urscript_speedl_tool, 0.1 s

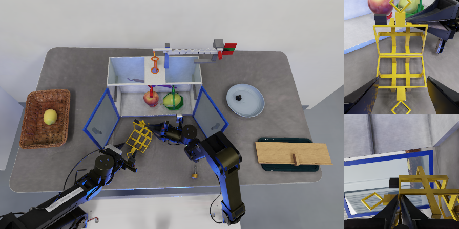R -58 894 352, -95 0 31, -4 99 -13, 3. L -136 900 254, 44 51 74, 87 -4 -49, 59. Camera 1002, 4 91 42, 100 -5 0

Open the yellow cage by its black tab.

speedl(in_tool([0.000, 0.000, 0.000, 0.00, 0.00, 0.00]), a=5) # right
rq_move(255) # right
speedl(in_tool([0.002, -0.003, 0.002, 0.00, 0.00, 0.00]), a=5) # left
rq_move(76) # left
